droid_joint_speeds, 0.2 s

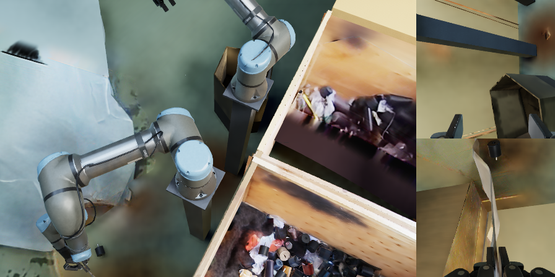R joints -219 -182 -74 -26 131 61, -326 -696 480, 60 -27 -76, 28 95 -11, 7. L joints 75 -156 -46 -122 90 -99, -543 503 892, 77 -23 -59, -61 0 -79, 72. Camera 238 -588 2197, -20 38 -90, 89 46 0

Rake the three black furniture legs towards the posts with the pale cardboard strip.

[-0.02, 0.03, -0.08, -0.06, -0.10, -0.01, 1.00, 0.00, 0.00, 0.00, 0.00, 0.00, 0.00, 0.17]
